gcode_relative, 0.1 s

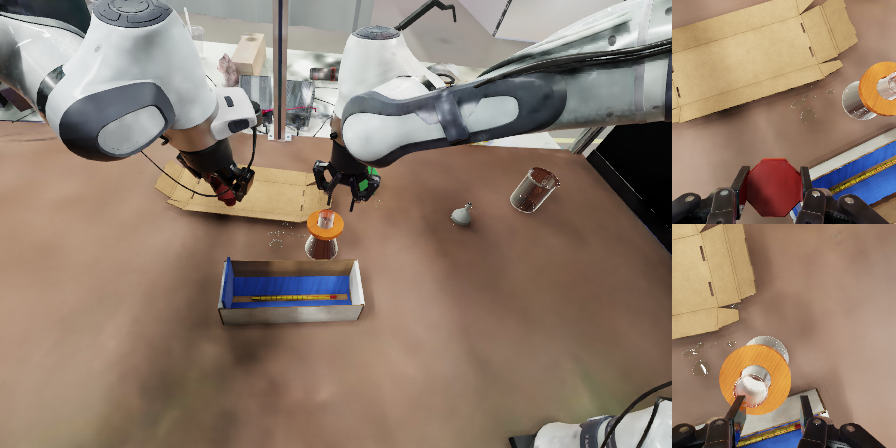R 499 -126 190, 0 0 -100, -32 -95 0, 47. L 477 105 240, 24 -13 -96, -43 -90 1, 44. Camera 3 2 717, 63 -16 -76, -9 -99 13

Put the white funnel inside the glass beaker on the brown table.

T1 G91 G1 X2.5 Y-8.0 Z1.8 A0.0 B0.0 C0.1 S35.3
T2 G91 G1 X0.7 Y-7.2 Z0.1 A-0.2 B-0.3 C0.2 S4.5
